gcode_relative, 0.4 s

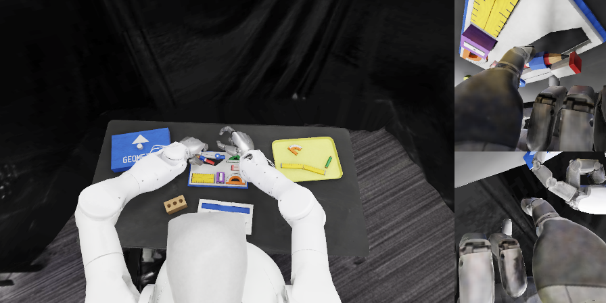R 643 -2 105, 37 78 -50, -93 33 -17, 29, tips -45 -78 198, -43 -113 198, -22 -77 99, -3 -78 93, 16 -85 82. L 574 79 58, 4 -15 -99, 99 -15 7, 37, tips -50 70 198, -51 117 198, -28 75 100, -8 77 94, 9 86 86. Camera 78 -28 1154, 43 -1 -90, -1 -100 0

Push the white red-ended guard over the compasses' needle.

T1 G91 G1 X-0.1 Y0.2 Z0.0 A0.0 B0.0 C0.0 S31.5
T2 G91 G1 X3.0 Y0.8 Z-4.2 A0.3 B1.4 C2.5 S30.1
